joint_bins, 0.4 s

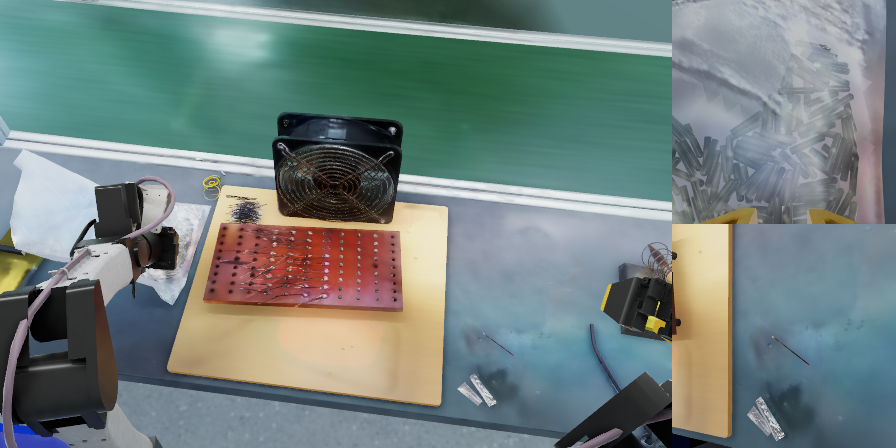R joints -49 99 96 -90 -40 -42, 279 -385 226, 47 46 -76, 0 -86 -52, 94. L joints 16 96 52 -9 7 10, 395 326 61, 60 5 -80, 7 -100 -1, 15. Camera -116 -44 968, 54 7 -84, 13 -99 0

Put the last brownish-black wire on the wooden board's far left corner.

128 128 128 128 128 128 255 116 108 120 119 151 151 38
